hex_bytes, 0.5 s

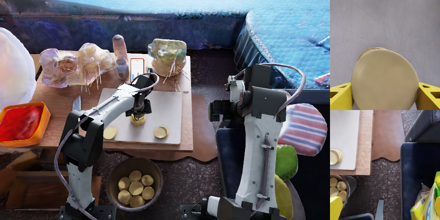R 231 554 361, 1 89 45, 100 -2 1, 94. L -102 778 517, -5 93 37, 98 -2 19, 58. Camera 880, 2 83 56, 100 -3 0

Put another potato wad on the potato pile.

8008008008008008000007FB7FD8107FE7FA814802
